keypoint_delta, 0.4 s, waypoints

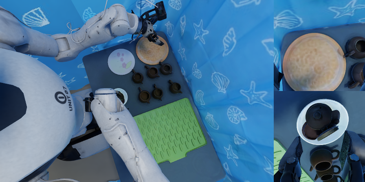R -123 699 83, -8 98 18, -6 -18 98, 59. L 126 609 420, 80 57 16, 21 -2 -98, 120. Camera 821, 1 98 18, 100 -1 0

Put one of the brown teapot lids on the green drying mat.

R498503508529498495468507470
